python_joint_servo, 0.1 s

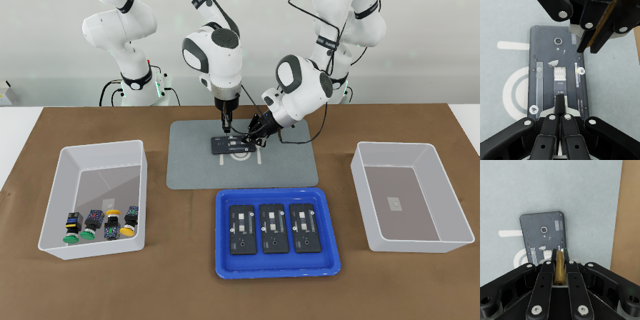R joints 24 0 23 -135 0 135 139, 339 -39 63, -1 0 -100, -100 2 1, 11. L joints -27 4 -17 -142 -73 148 110, 361 23 25, -7 -62 -78, -99 -3 11, 0. Camera 1037 -33 853, -58 3 -81, 3 100 2
right.servo_j([0.411, -0.004, 0.397, -2.350, -0.002, 2.352, 2.423])
right.gripper.move(0.011)
left.servo_j([-0.463, 0.066, -0.295, -2.479, -1.273, 2.585, 1.918])
left.gripper.move(0.000)

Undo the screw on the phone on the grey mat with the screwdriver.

right.servo_j([0.411, -0.012, 0.398, -2.360, 0.001, 2.350, 2.420])
right.gripper.move(0.000)
left.servo_j([-0.464, 0.074, -0.295, -2.480, -1.272, 2.590, 1.919])
